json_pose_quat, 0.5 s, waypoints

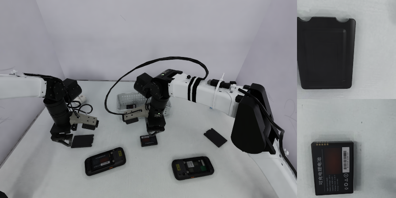R 322 -3 83, 5 18 -98, 98 19 9, 69. L 280 310 66, -4 -2 -100, -99 -13 4, 75. Camera -86 4 589, 76 0 -65, 2 -100 2
{"right": {"position": [0.322, -0.003, 0.083], "rotation": [0.035, -0.632, -0.770, -0.085], "gripper": 0.069}, "left": {"position": [0.280, 0.310, 0.066], "rotation": [0.020, 0.752, -0.659, -0.010], "gripper": 0.075}}

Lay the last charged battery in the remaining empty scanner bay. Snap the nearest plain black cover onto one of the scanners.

{"right": {"position": [0.321, -0.001, 0.082], "rotation": [0.035, -0.633, -0.769, -0.084], "gripper": 0.070}, "left": {"position": [0.300, 0.300, 0.080], "rotation": [0.022, 0.746, -0.665, 0.036], "gripper": 0.076}}
